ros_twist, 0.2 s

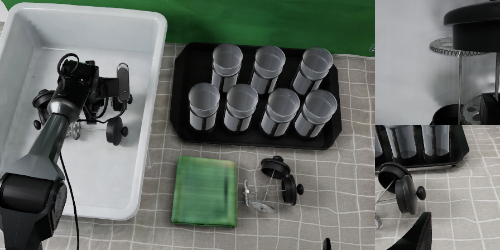R 176 -296 134, 94 0 -33, -2 -100 -4, 100. L 490 283 87, 28 9 -96, -95 -13 -29, 4. Camera 14 21 1014, 42 3 -91, 8 -100 0

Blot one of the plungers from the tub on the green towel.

right_twist: {linear: {x: 0.000, y: 0.000, z: 0.000}, angular: {x: 0.00, y: 0.00, z: 0.00}}
right_gripper: {position: 0.100}
left_twist: {linear: {x: -0.006, y: -0.001, z: 0.125}, angular: {x: -0.01, y: -0.13, z: -0.01}}
left_gripper: {position: 0.000}
